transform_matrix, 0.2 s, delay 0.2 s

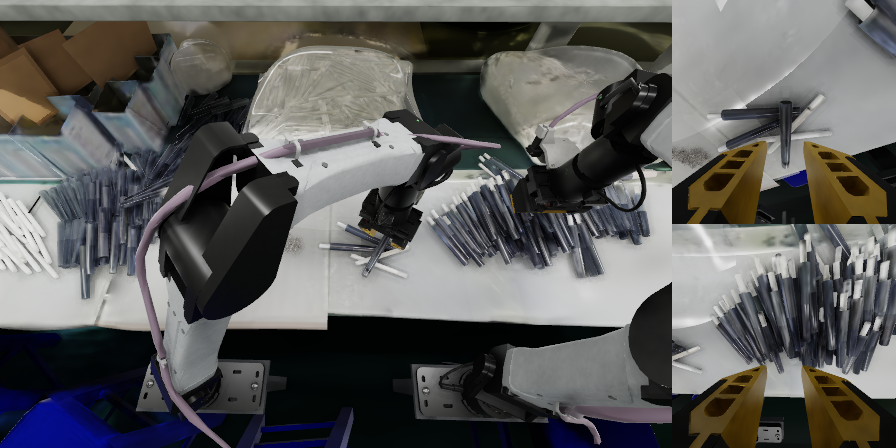R 293 -339 132, 16 0 -99, 1 -100 0, 33. L 261 -82 69, -1 0 -100, -50 -87 1, 35. Camera 11 2 573, 48 2 -88, 2 -100 -1
right matrix: 0.987 0.008 0.162 0.293 0.008 -1.000 0.000 -0.339 0.162 0.001 -0.987 0.132; gripper: 0.033
left matrix: 0.868 -0.496 -0.013 0.261 -0.496 -0.868 0.001 -0.082 -0.012 0.005 -1.000 0.069; gripper: 0.035

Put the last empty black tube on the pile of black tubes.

right matrix: 0.987 0.006 0.162 0.293 0.006 -1.000 0.001 -0.339 0.162 0.000 -0.987 0.132
left matrix: 0.870 -0.494 -0.009 0.259 -0.494 -0.870 0.012 -0.080 -0.014 -0.006 -1.000 0.065; gripper: 0.036
